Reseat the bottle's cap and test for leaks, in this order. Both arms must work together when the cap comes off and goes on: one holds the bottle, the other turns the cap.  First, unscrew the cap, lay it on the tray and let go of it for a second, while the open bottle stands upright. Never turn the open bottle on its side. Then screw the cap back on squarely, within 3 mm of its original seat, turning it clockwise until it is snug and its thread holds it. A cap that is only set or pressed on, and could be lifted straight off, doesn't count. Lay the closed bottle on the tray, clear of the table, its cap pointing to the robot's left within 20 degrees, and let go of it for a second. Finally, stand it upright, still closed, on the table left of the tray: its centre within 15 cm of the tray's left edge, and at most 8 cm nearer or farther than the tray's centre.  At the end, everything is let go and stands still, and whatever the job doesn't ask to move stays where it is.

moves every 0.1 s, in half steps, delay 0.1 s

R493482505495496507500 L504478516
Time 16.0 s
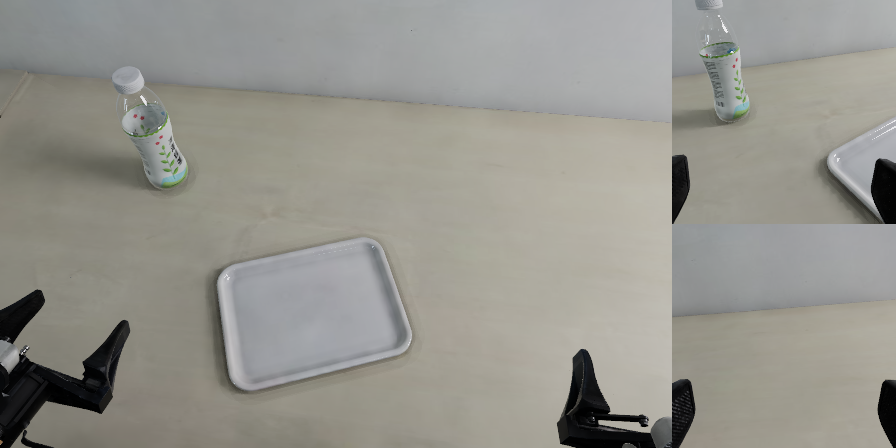C557 R573625291516515598598511483099 L429634307528525593594511469100

R485464508490494514500 L510458529498498498500
R475436522481490523494 L516430562499494494500
R466420531476486530494 L519412588503492491500
R462424540476488530493 L517424597505492491500
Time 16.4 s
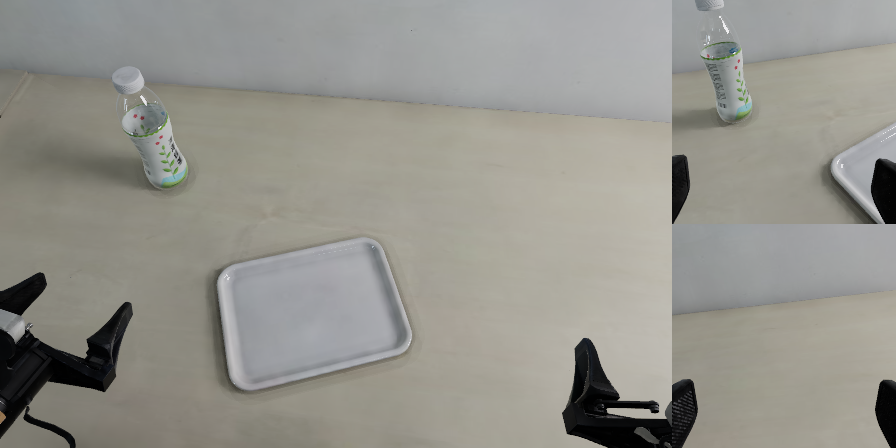C557 R571619293511523597597517485096 L431629313525530592595511470100

R462436542476488526495 L514440595505492491500
R464448542475490524500 L509458588503492493500
R461456546475492522495 L505472588503492493500
R457458551475492522500 L502480591503490493500
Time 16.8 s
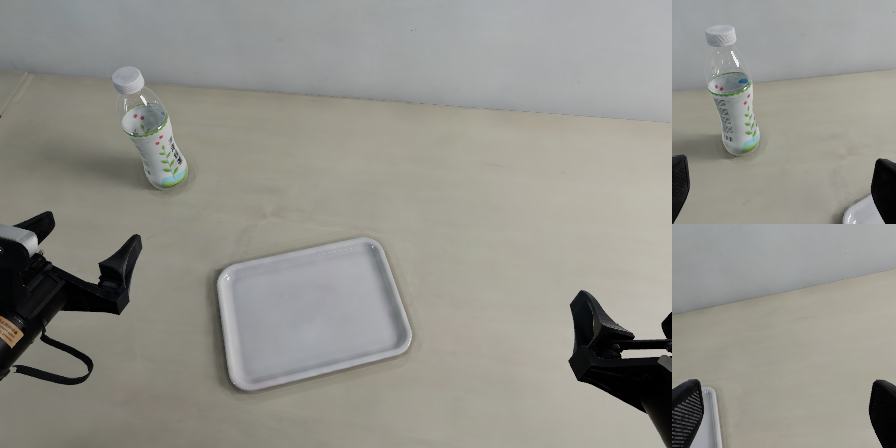C557 R564607300499538592594531489088 L433621329522530593596508475100

R458460553477494520500 L498484591505490493500
R454464558476494516495 L492492590505490493500
R449470560474494514500 L489500589505490493500
R447474561474494514500 L489506587503490493500
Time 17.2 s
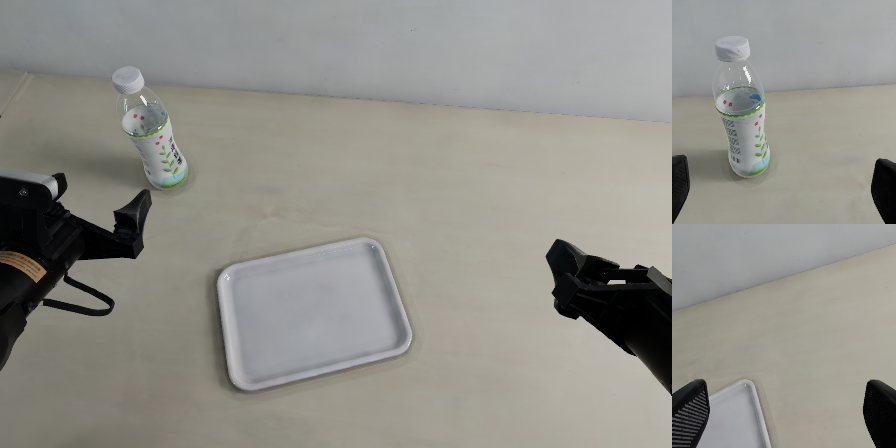C557 R557601308491548587591540488083 L432623342518531593598506479100

R445482561474496512500 L487514585503490495500
R440488560476496512500 L482518584505488495500
R440492556477496512500 L481520576505488495500
R457496539483498507500 L484510555506492497500
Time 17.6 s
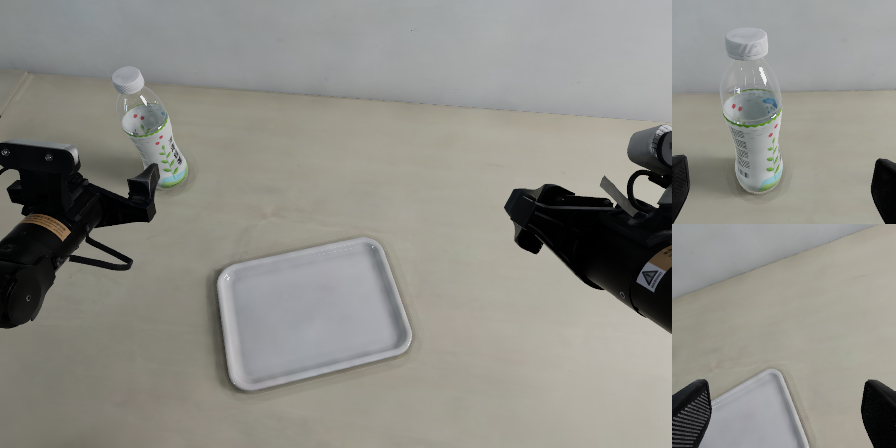C557 R547598318485560579588544484082 L430628356513533594599504485100

R462500532484498504492 L485508545506494497500
R463504526486498504492 L486510539506494497500
R465502525489498506500 L489512536506494497500
R469504523490498503500 L491508532506496499500
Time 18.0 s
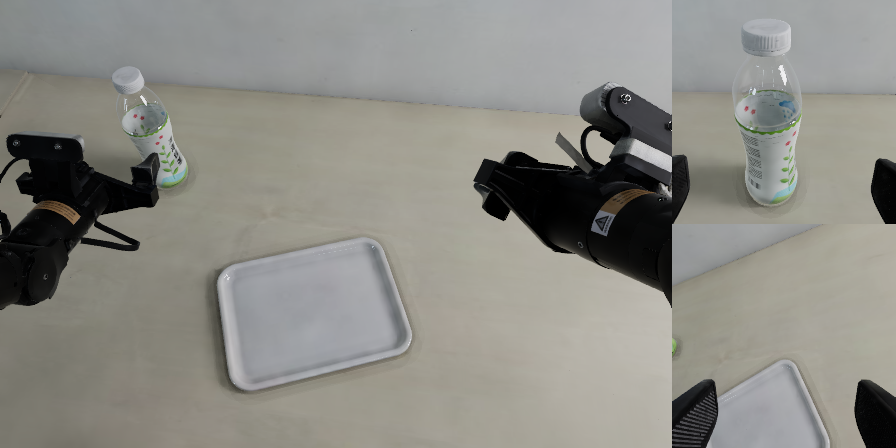C557 R541600325482567572587545480074 L427633363510532594599504488100

R474502518490498503500 L490502528506496497500
R478502515492498503500 L491500524504496497500
R480502513494500503500 L493500521
R480502513494500503500 L495500521504496499500
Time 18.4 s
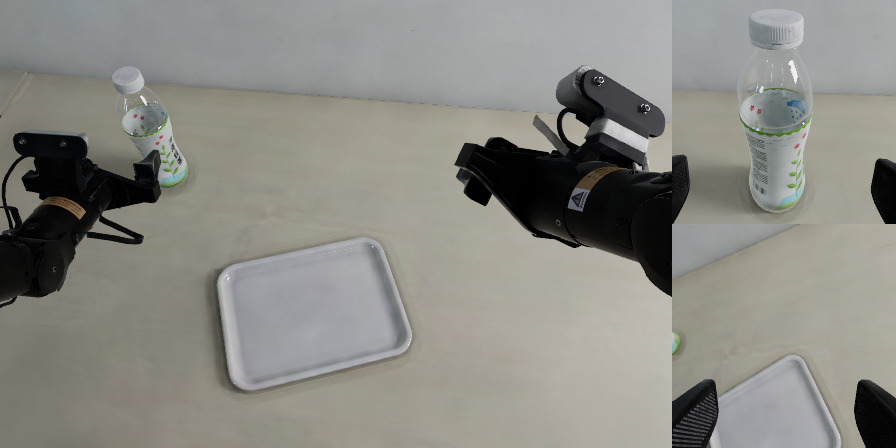C557 R537600327480569570587545479074 L426635366508532594599503490100

R480502513494500503500 L493500519504496499500
R484502513494498501500 L495498519506496499500
R487500508 L496494515
R490500503 L498492510
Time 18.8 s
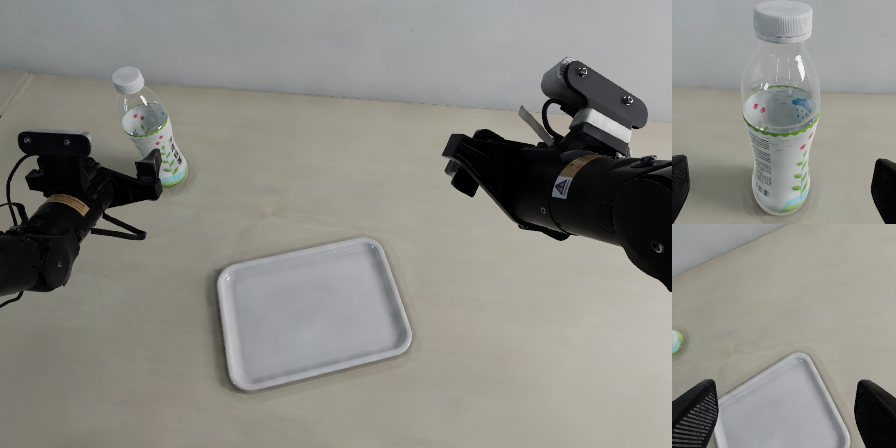C557 R535600329480571568586546477074 L425637368507532594600503491100

R494500503 L497490509
R494500503 L499490508
R494500503 L499490506
R494500503 L499490506
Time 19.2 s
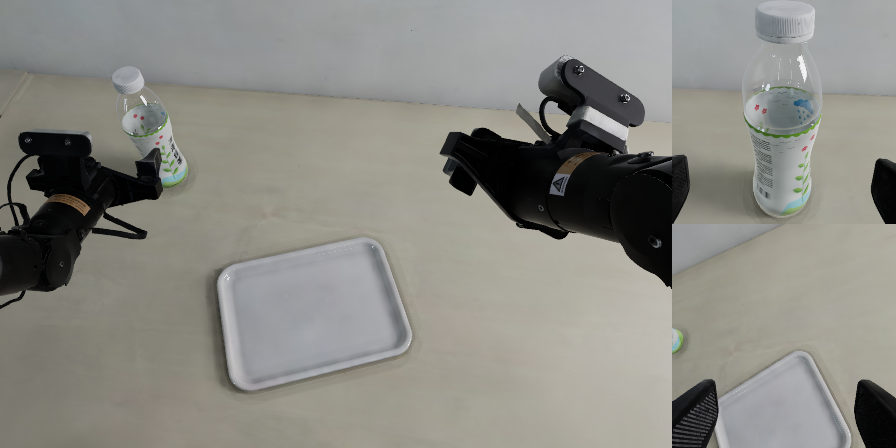C557 R535600329480571568586546477074 L425637368507532595600503492100

R496500503 L499490506
L499494504
hold
hold
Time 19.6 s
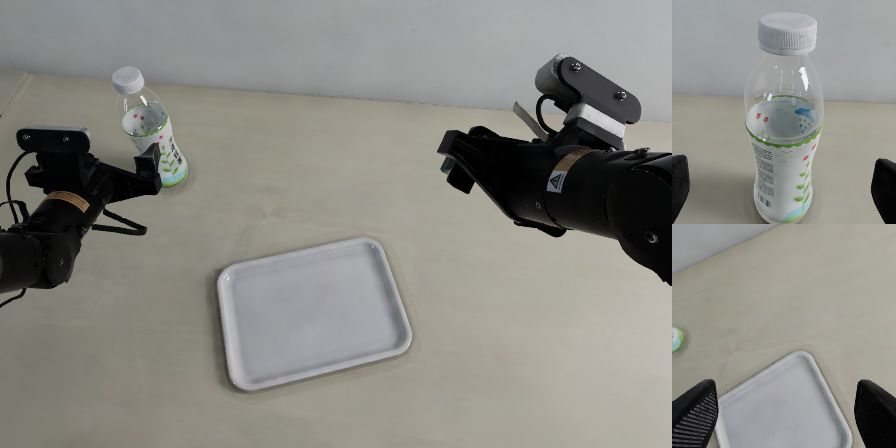C557 R535600329480571567586546478074 L425635369507530595600503492100

hold
R478504514492500503500 L503510518496500499500
R453508525486500504500 L505520536492500499500
R434516532481500507494 L508532549490500500500
R428524533477502508494 L508540551486502500500
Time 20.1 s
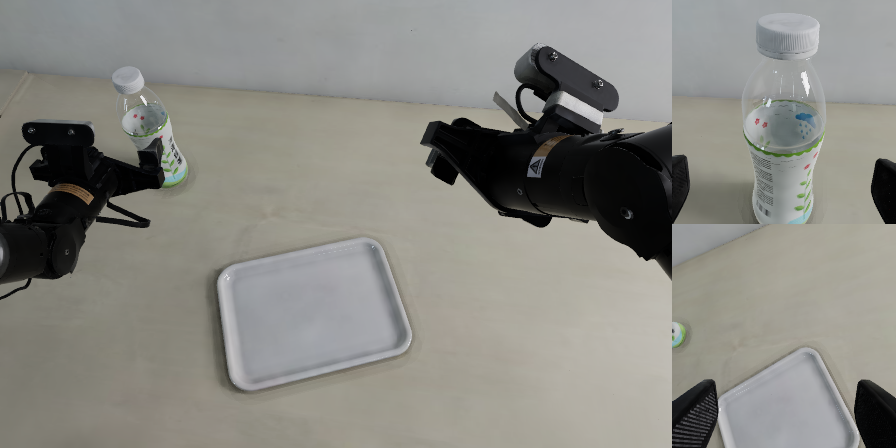C557 R530601332478574564586545477073 L425637373506531595600503492100

R426526534477502508500 L506544552486500500500
R426530530477502506500 L506548550484502500500
R425532524476502504500 L508548549486502500500
R430532519478504503500 L507546545486502500500
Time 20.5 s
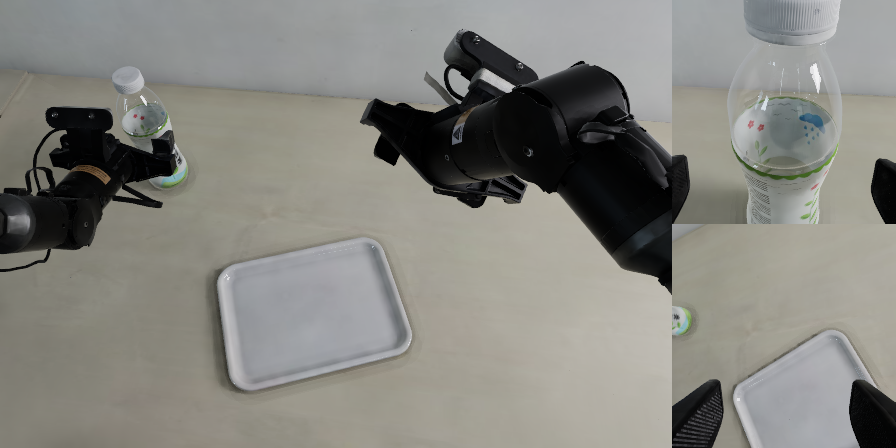C557 R515607339476582552585544471069 L426644384506538592600502492100

R453524511484504502500 L505534530488502500500
R463522508488504502493 L503532522490502502500
R466520505490504502493 L503530520490500502500
R468518505490504502500 L501528518492500501500
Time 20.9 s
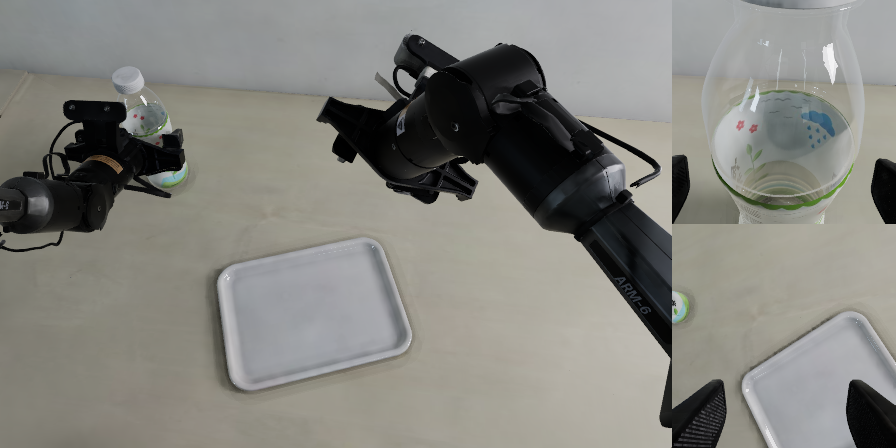C557 R508611341476585546585542468064 L427649388507541591600502492100

R472516502490502502500 L502524516492502501500
R478512501492502501500 L502520512494500501500
R482510501494502501500 L501516508494500501500
R486508500494504501500 L501516506494502501500
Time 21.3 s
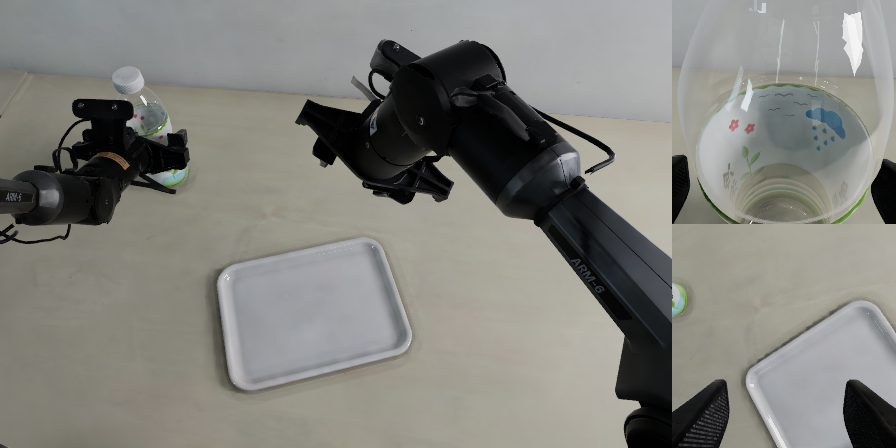C557 R503614342476587542585540466062 L427653392507544590600502492100

R486508500494504501500 L501514506494502501500
R488508500494504501500 L501514506494502501500
R488508500 L501514506
R492504499 L501512504
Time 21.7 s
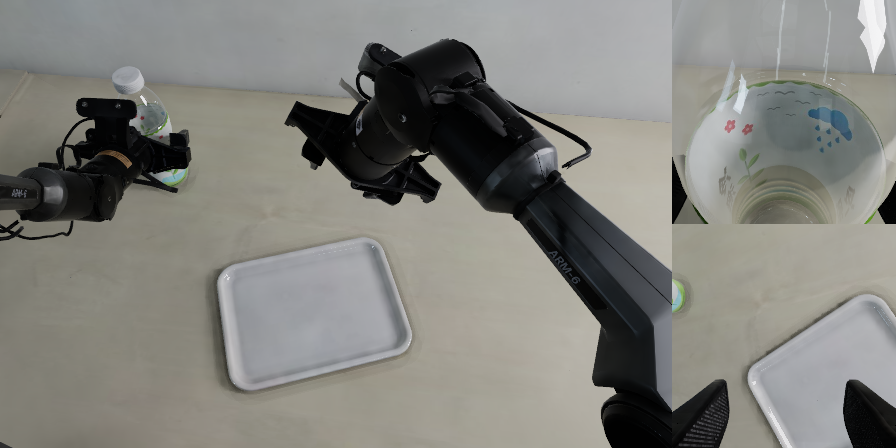C557 R500616342476588540585539464062 L427654393507545589600502491100

R496502499 L500508500
L500504498
L500504498
L502504498
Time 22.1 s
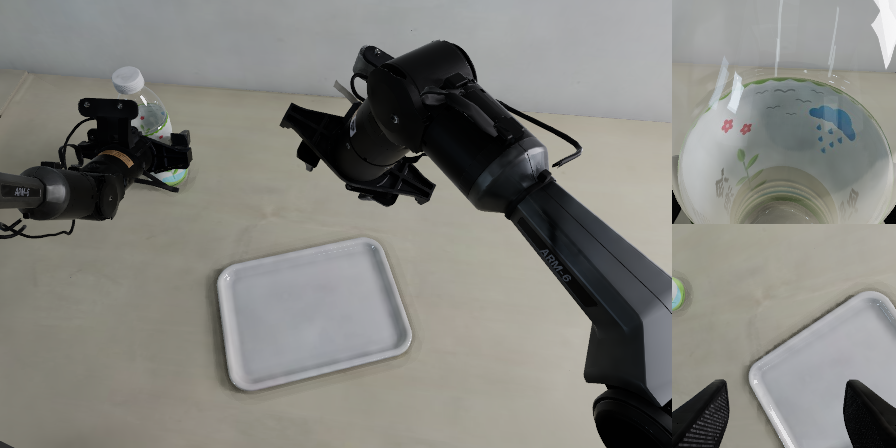C557 R499616342476588540585539464062 L427655393507545589600502491100

L502504498
L500504498
hold
hold
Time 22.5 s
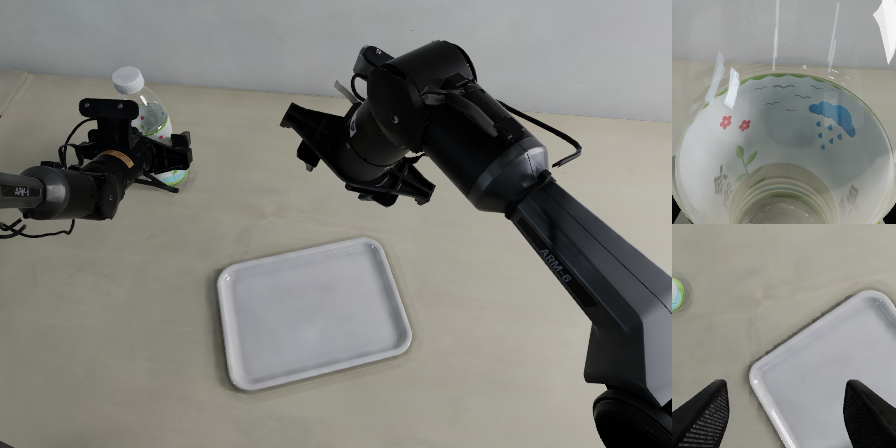C557 R499616342476589540584539463062 L427656393507546588600502491100

hold
hold
L500498500500500500460
L500498500500500500460
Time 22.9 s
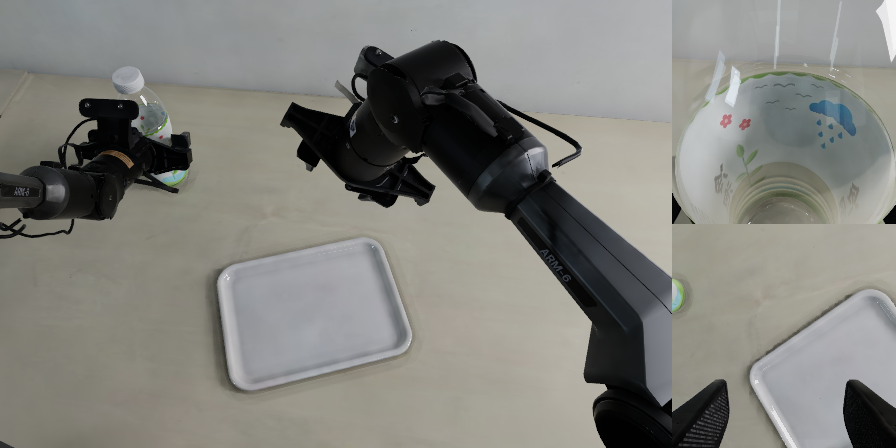C557 R499616342476589540584539463062 L427656393507547588600502491092

L500498500500500500460
L500498500500500500460
L500498500500500500460
L500498500500498500460
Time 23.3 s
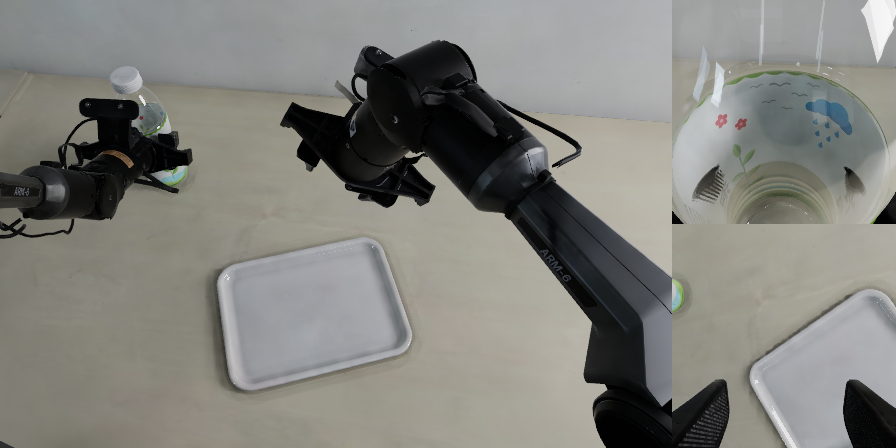C557 R499616342476589540584539463062 L427656393507547588600502491061

L500498500500500500460
L513480492503504504490
L526464484505508505490
L548460472510516511490
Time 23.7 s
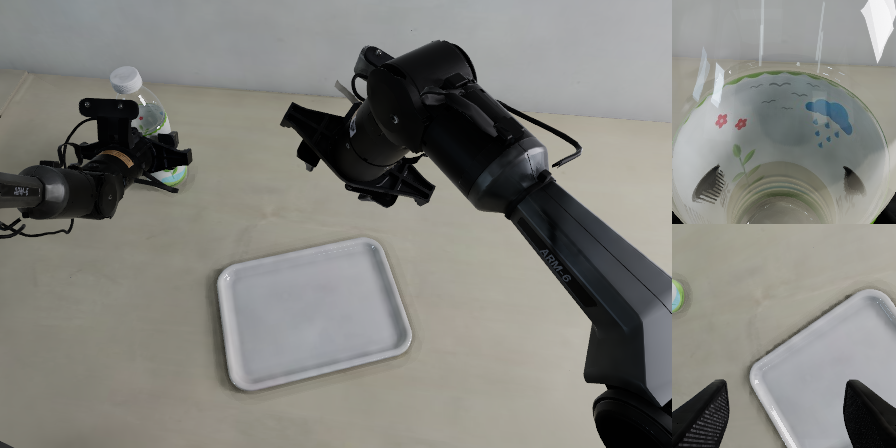C557 R499616342476589540584539463062 L427656392507548588599503490060

L570454467518522513490
L572452471522524515490
L574454470524524514490
L576456470526524514490
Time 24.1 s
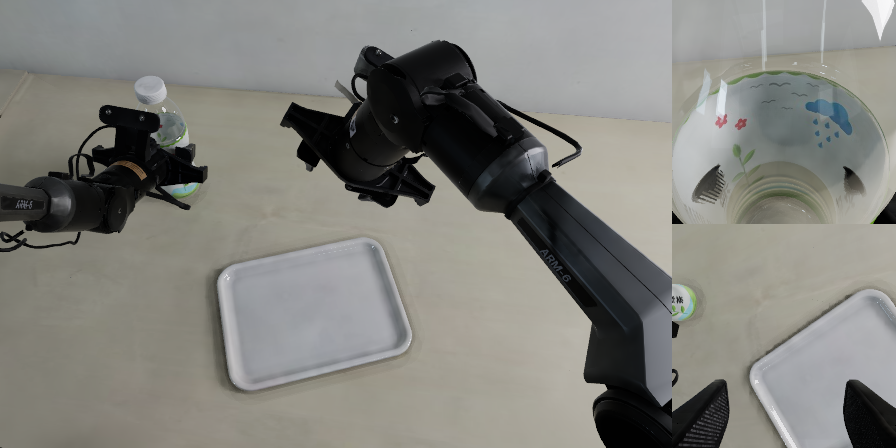C557 R499616342476589540584539463062 L438654385515547587597512477060

L572458471526522512490
L574462470526522512490
L576464468526522512490
L572464471526522512490
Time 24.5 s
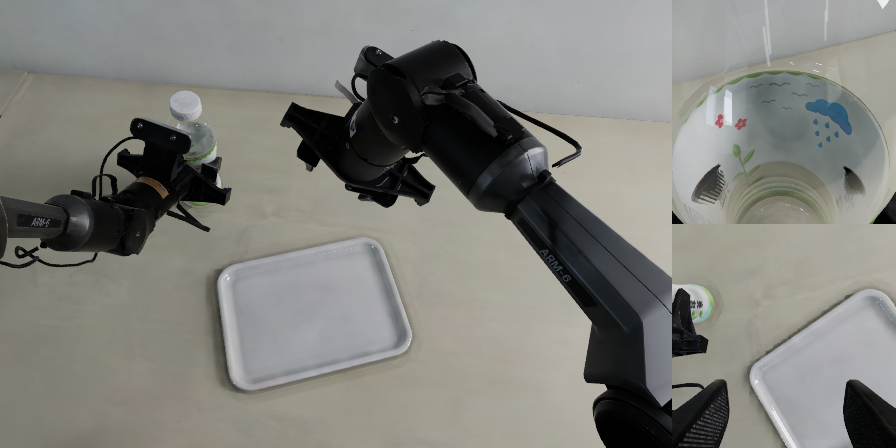C557 R499616342476589540584539463062 L449653379523542588591521465060

L574464468526522510490
L576466466526520510490
L572468469526518508490
L574470466526518508490
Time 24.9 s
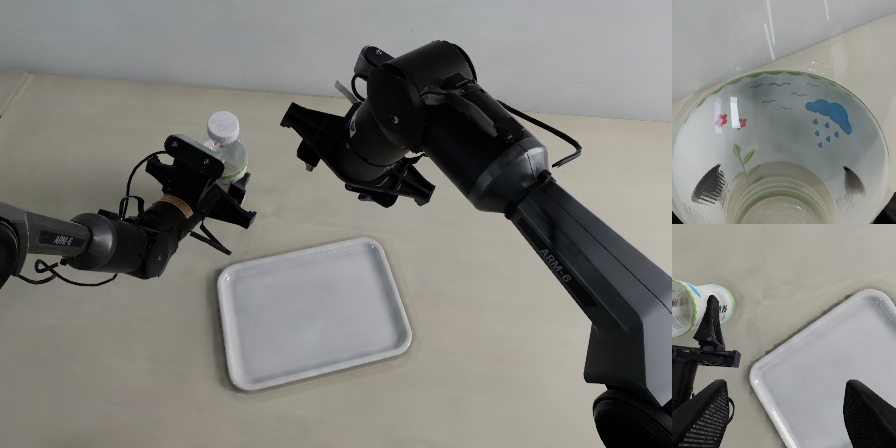C557 R499616342476589540584539463062 L460653373531538587585530457060

L574474466524518509490
L568478467522516509490
L570482465520516509490
L570484465519514507490
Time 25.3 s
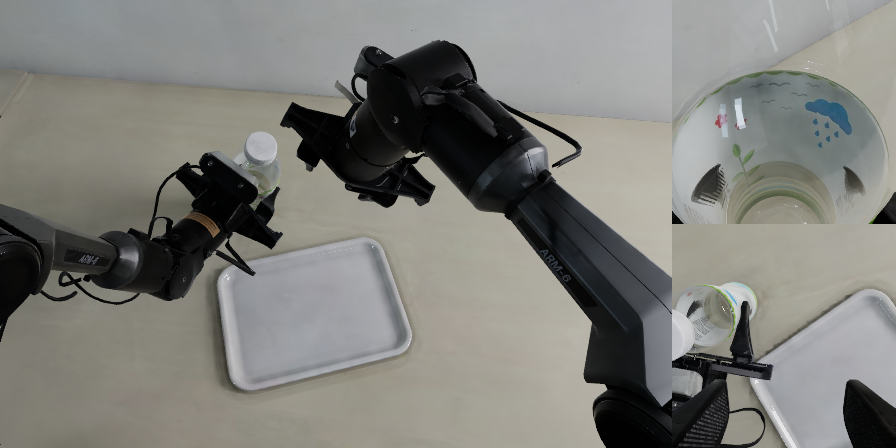C557 R499616342476589540584539463062 L473653366539534586577539449060

L566484468517512505490
L545482479515508504490
L536480484514504502490
L535476489514502500490
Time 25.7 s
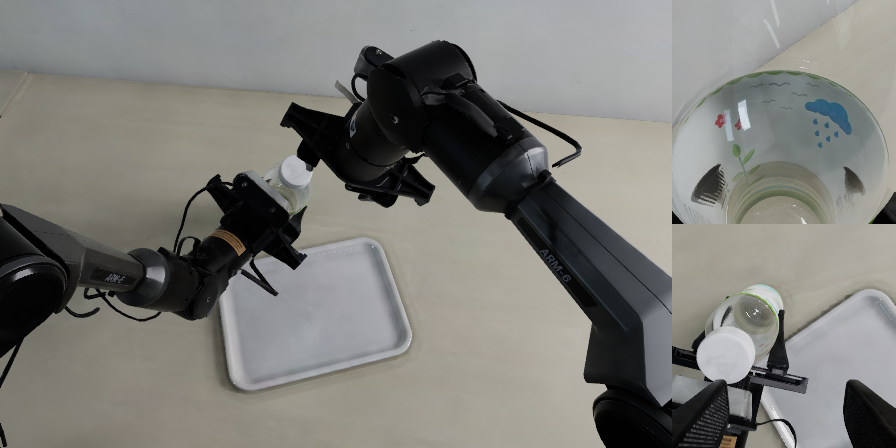C557 R499616342476589540584539463062 L481654361543533584572544446060

L533476491514502498490
L533474493514502496490
L528472496514502496490
L524470498514502496490
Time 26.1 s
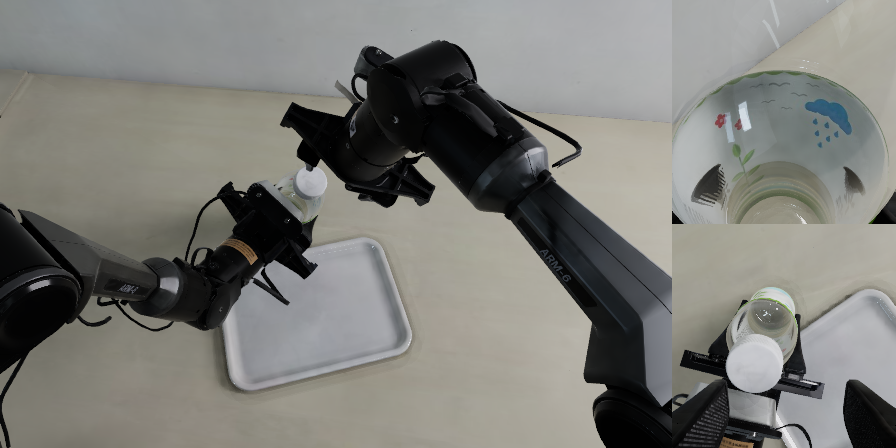C557 R499616342476589540584539463062 L486655358544533583570545445060

L522470499514500496490
L522470499514500496490
L522470499514500496490
L520472501512500496490
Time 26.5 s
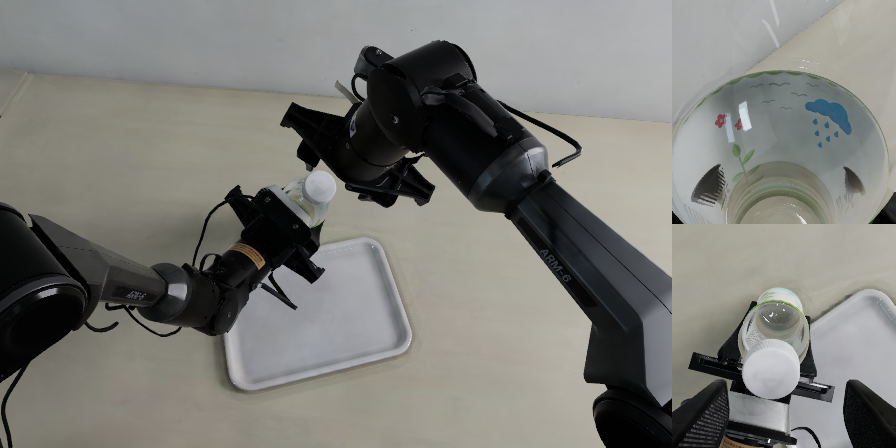C557 R499616342476589540584539463062 L488655357544533583569546445060

L515472504512500496490
L511472506512500496490
L507474507512500496490
L507474507512500496490
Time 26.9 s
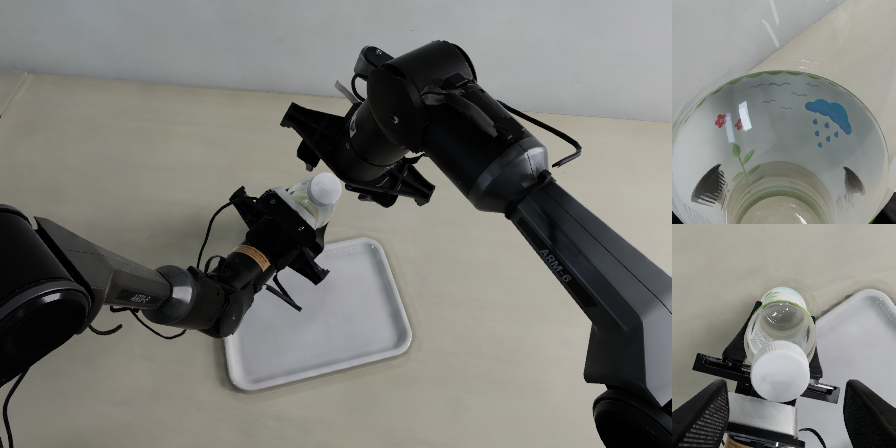C557 R499616342476589540584539463062 L489655357544533583569547445060

L507474507512500496490
L507472507512500496490
L507474505509500495490
L505482503506500497490
L502490502
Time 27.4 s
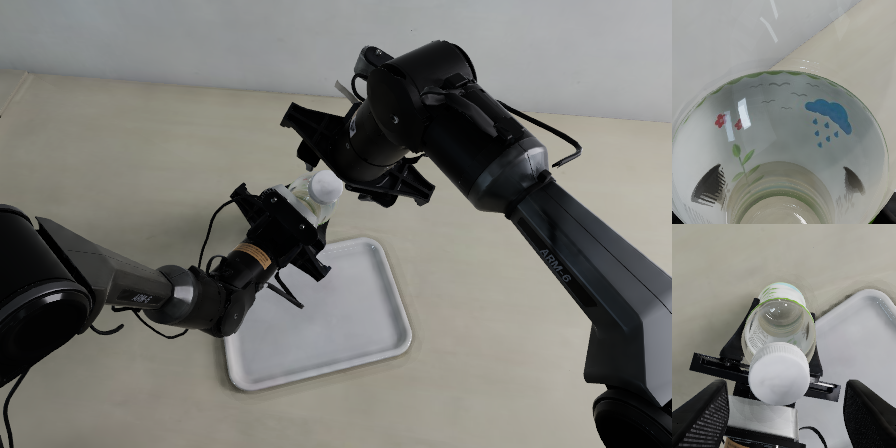C557 R499616342476589540584539463062 L490652358545529585570548447060

L500494500
L500494500
L500496500
hold
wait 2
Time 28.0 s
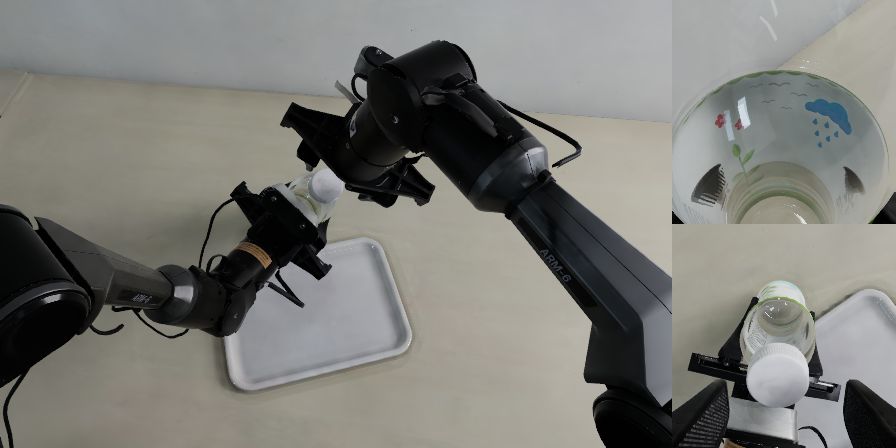C557 R499616342476589540584539463062 L490651358545528585570548447060

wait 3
R494510503
R489518506
R489518506
R487522510
R488526512
R488530512
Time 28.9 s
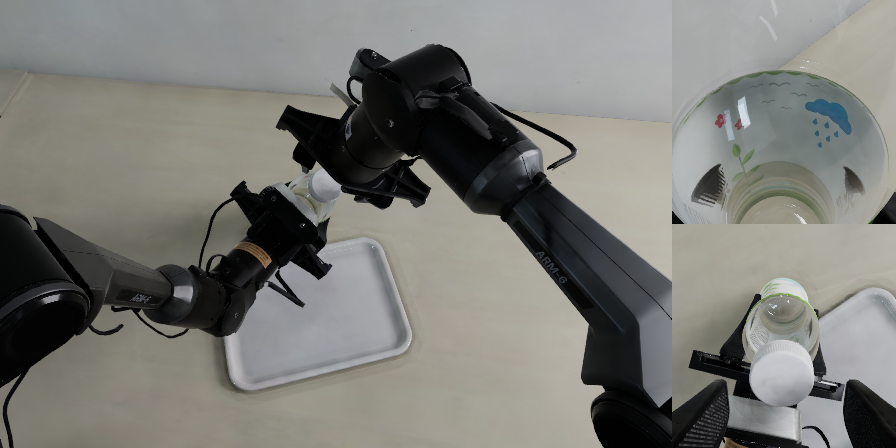C557 R498617342475588540584540464062 L490651358545528585570548447060

R488530512
R488528512
R490528512
R492524511
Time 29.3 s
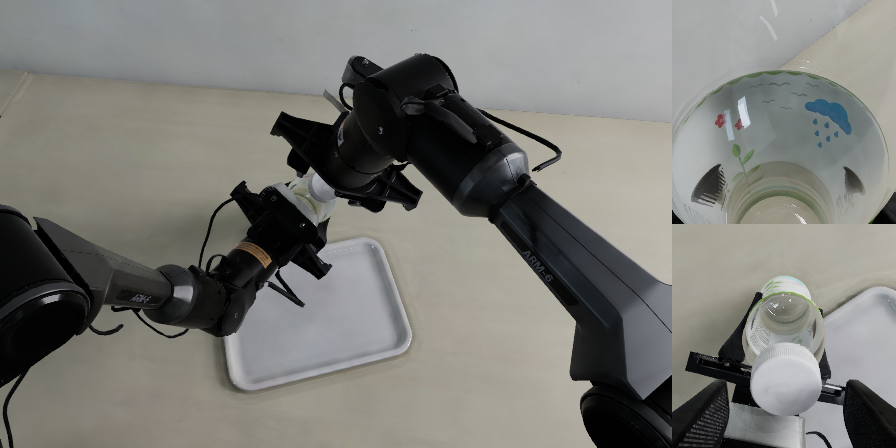C557 R496620342475588539585540464062 L490651358545528585570548447060

R496520511
R497516509
R497514509
R499512508
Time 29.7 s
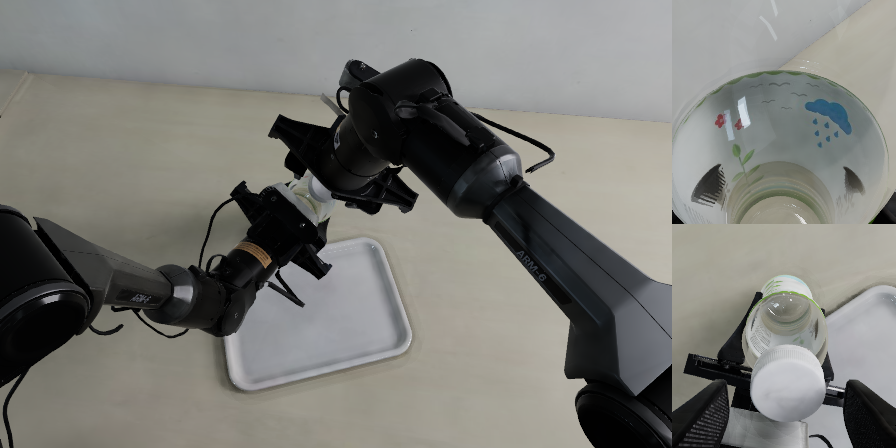C557 R496621343475589539584540464062 L490651358545528585570548447060

R499512508
R499510506
R501508506
R501504504
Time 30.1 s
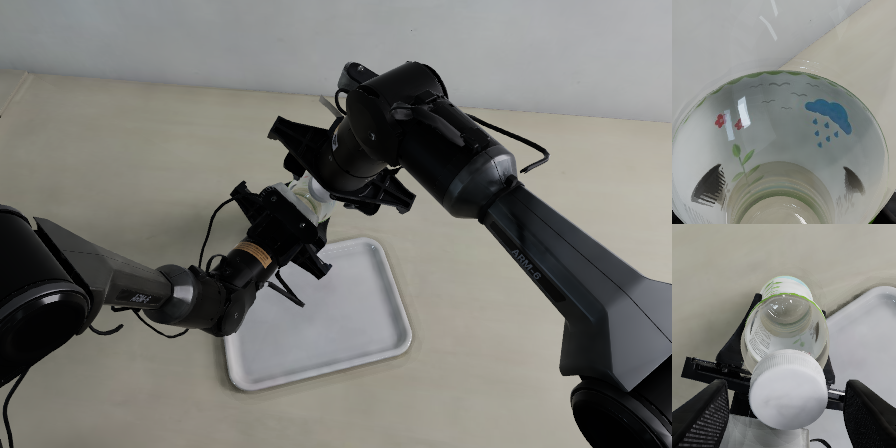C557 R495622343476589539584540463062 L490651358545528585570548447060

hold
hold
hold
hold
R500498500500500500460
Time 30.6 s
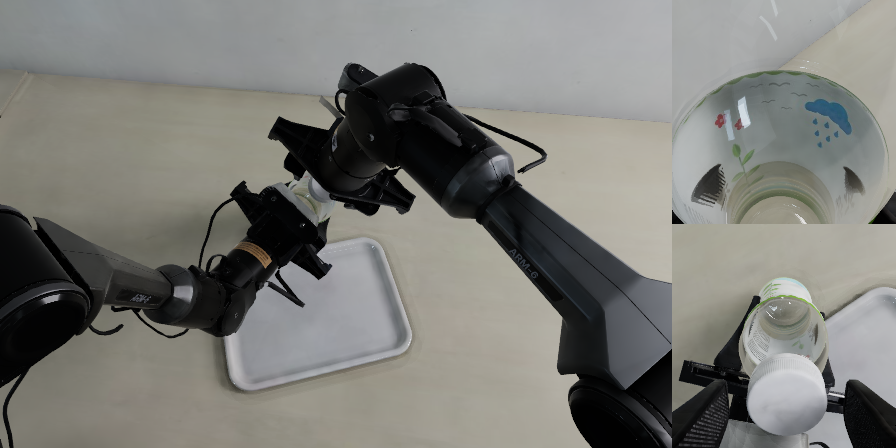C557 R495623344476589540584539463062 L490651358545528585570548447060

R500498500500500500460
R500498500500500500460
R500498500500500500462
R500498500500500500462
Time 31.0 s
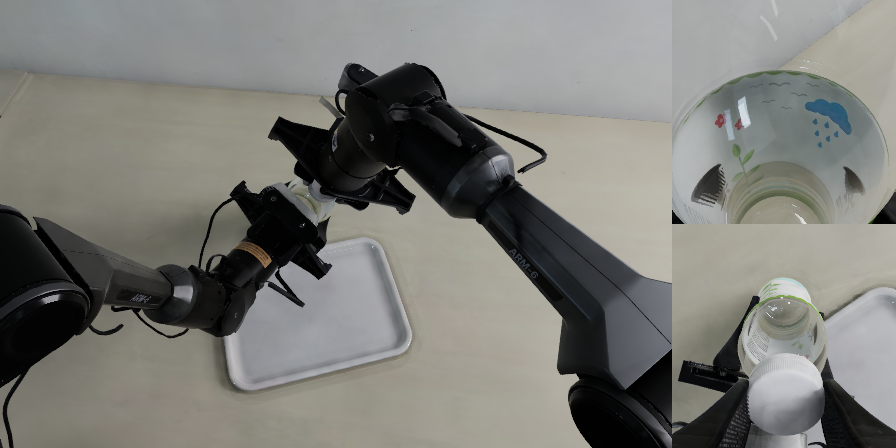C557 R496623344476589539584539463038 L490651358545528585570548447060

R500498500500500500462
R500498500510464484490
R500498500521430468490
R500500500530402455490
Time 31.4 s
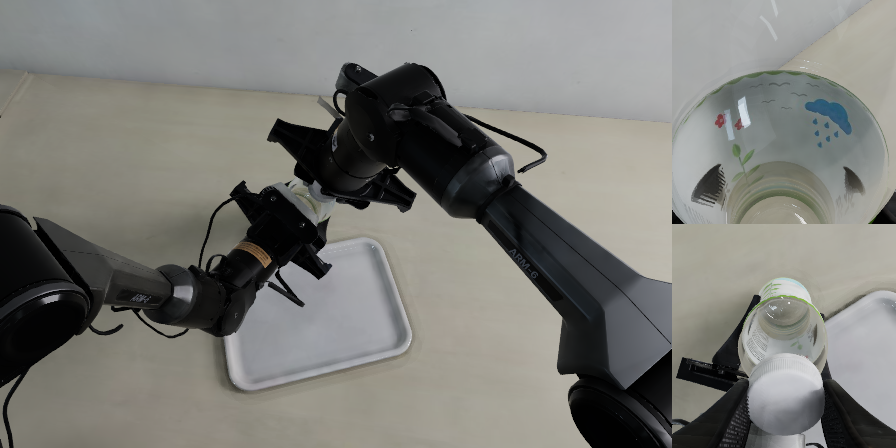C557 R495623344476589540591535477038 L490651358545528585570548447060

R500500498533392450490
R500498498533390448490
R502500498533390448490
R502500498533390448490
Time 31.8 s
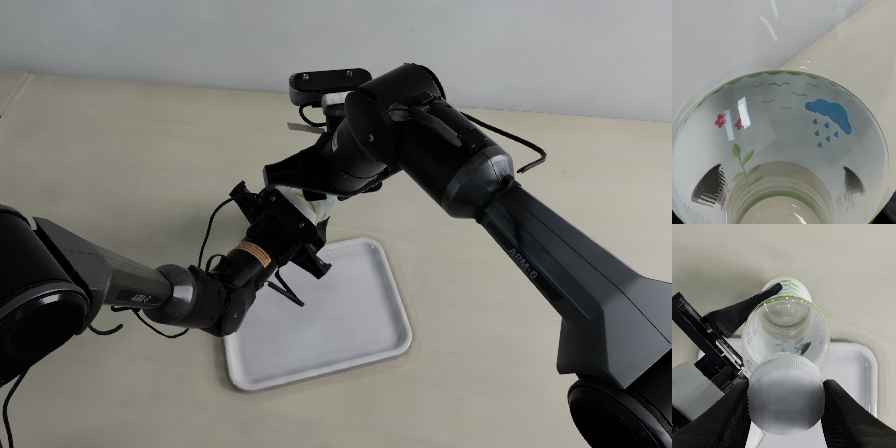C557 R495623344474588540592509539038 L490651358544528585570548447060

R502500498533390448490
R503490493521426466490
R506480489511462482490
R511466482503488493490
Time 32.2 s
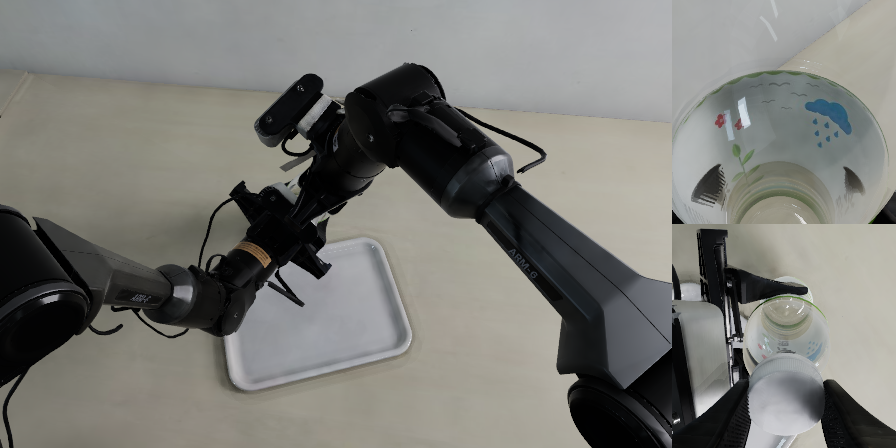C557 R494623343474588539563485576038 L490651358545528585570548447060

R515452478
R511458480
R506470487
R503482493
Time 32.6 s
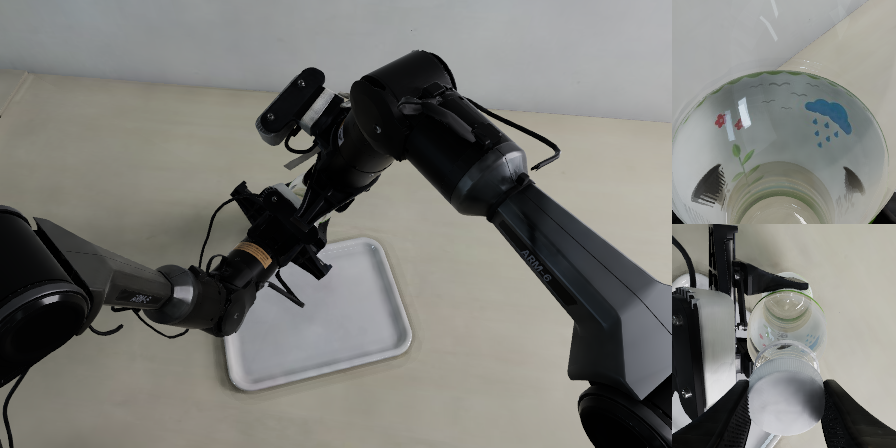C557 R496619341475589539563485576038 L490651358545528585570548447060

R503486493
R501486496
R501486496
R501488496
R501490496
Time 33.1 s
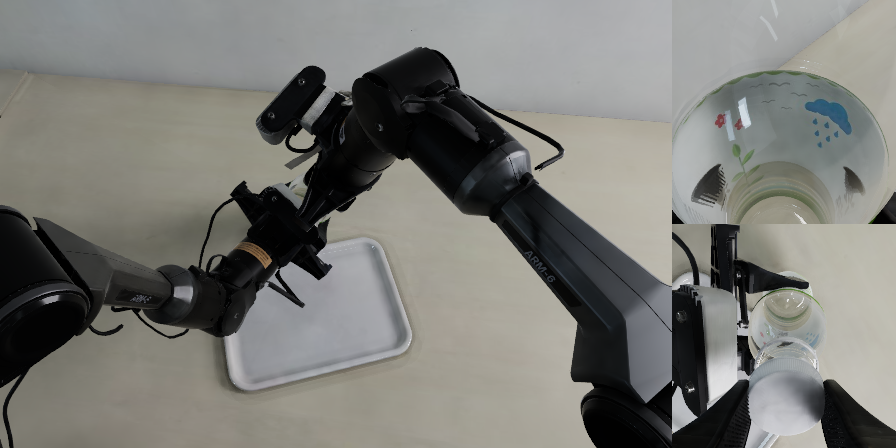C557 R496618341475589539562484577038 L490651358545528585570548447060

R500494498
hold
hold
hold
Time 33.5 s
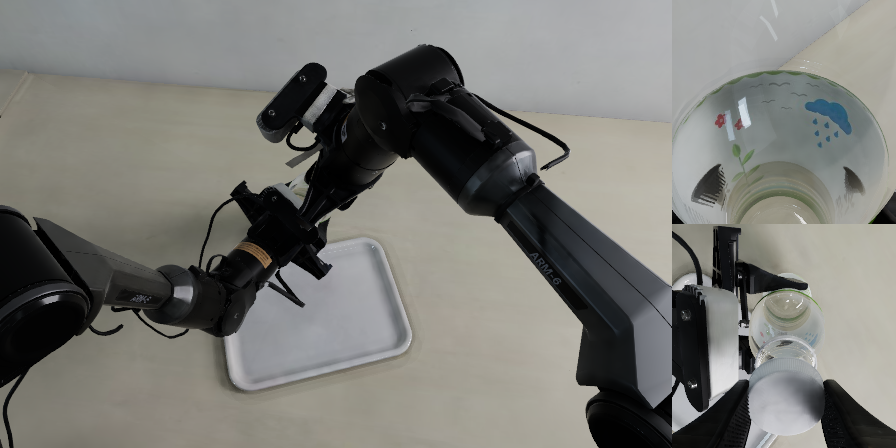C557 R496617341474588539562484577038 L490651358545528585570548447060

R515506479498500498490 L486500512491496493490
R530512459493500497490 L471500523483492484490
R534540454487500494490 L466500527479490483490
R528566461484500490490 L468500527479490483490
R525584468480502487490 L471498525479492485490
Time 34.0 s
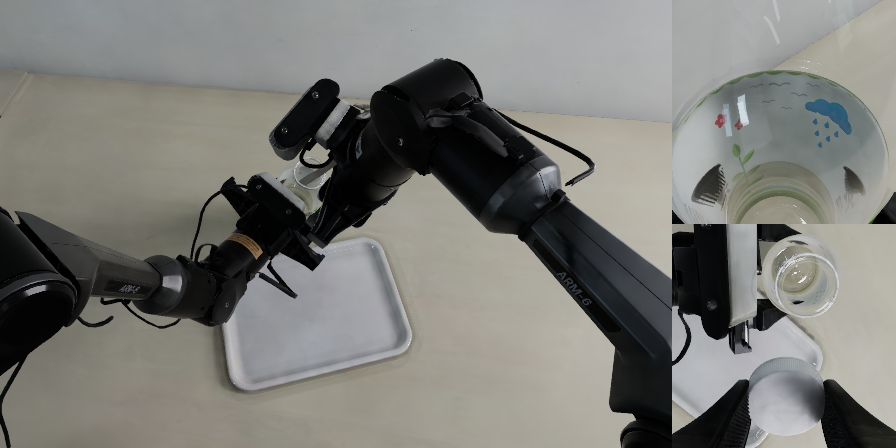C557 R501620334478591534561486578038 L485651361543532585576537447060

R515562479487502492490 L484498515486496490490
R510562486487502492490 L484498515487496492490
R509576491482502491490 L480498517484494490490
R510592488480502489490 L475498522482492489490
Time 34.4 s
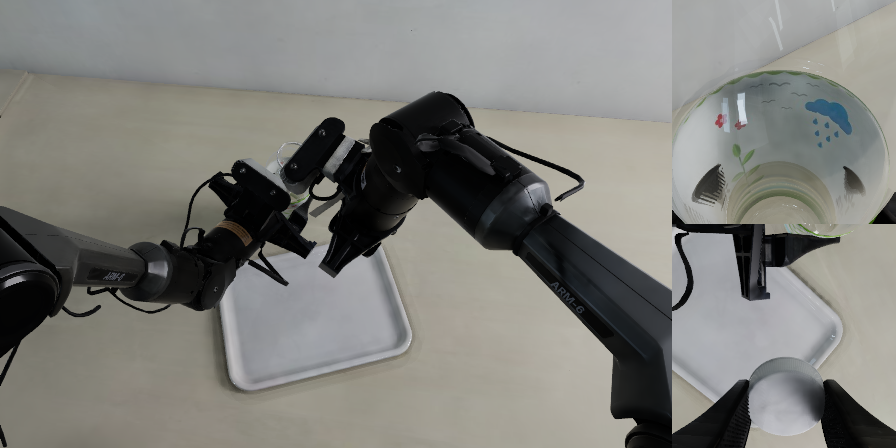C557 R504628330482594528561488579038 L483651363542535583580530447060

R507578491482502491490 L480498517487494492490
R507580491482502491490 L480500515486494490490
R507586491482502491490 L480502517484494488490
R510598486480502489490 L475502522482494487490
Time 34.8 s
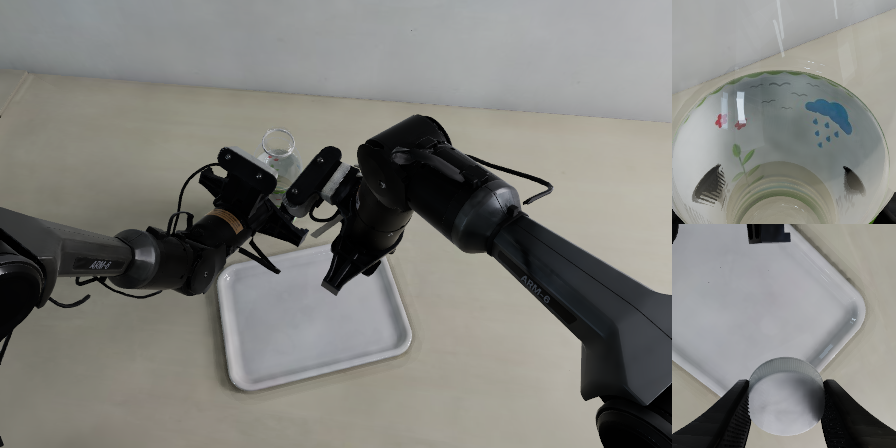C557 R505639328488597519560492579038 L479651366541539582583521449060

R506578489482502491490 L480500517487496492490
R506578489482502491490 L480504515487494492490
R508584487482502491490 L478510517486494490490
R510592484482502491490 L477512520484492488490
